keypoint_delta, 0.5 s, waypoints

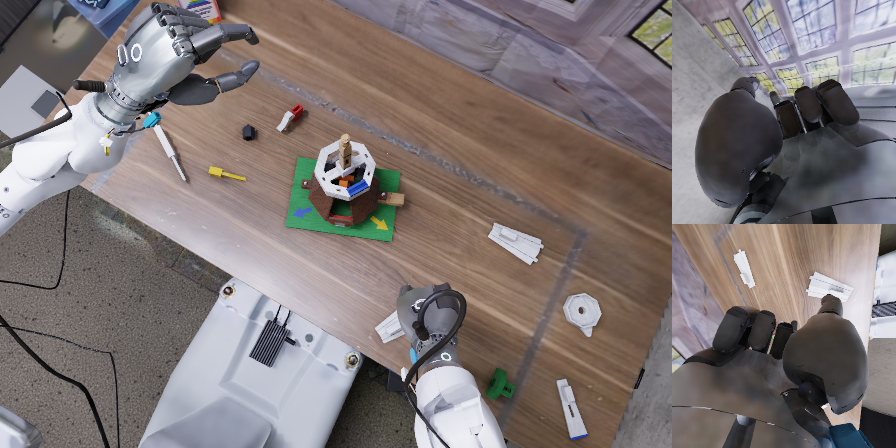R 148 762 4, 31 94 -12, -3 -11 -99, 56, tips -43 -134 239, -41 -202 241, -13 -152 139, 9 -147 136, 26 -157 126. L -108 489 341, 90 26 36, 12 -92 37, 23, tips -34 142 237, -34 174 236, -12 143 142, 9 141 144, 23 151 131. Camera 956, 0 97 23, 100 0 0

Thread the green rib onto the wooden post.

R538549461541487499509487475t498504500i498494500 L500500500500505499501496502t500499500i500500500
